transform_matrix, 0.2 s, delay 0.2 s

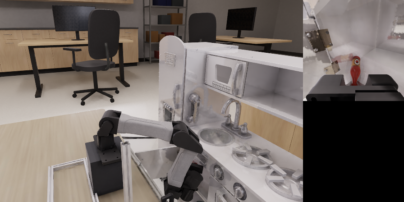R 400 -5 8, 66 74 -12, 73 -67 -9, 12. Camera -117 -695 734, 38 86 -35, 92 -40 0
matrix: 0.152 0.735 0.661 0.400 0.028 -0.672 0.740 -0.005 0.988 -0.094 -0.123 0.008; gripper: 0.012

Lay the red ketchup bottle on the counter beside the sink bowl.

matrix: 0.149 0.660 0.736 0.387 0.119 -0.751 0.650 -0.039 0.982 -0.009 -0.190 0.021; gripper: 0.000
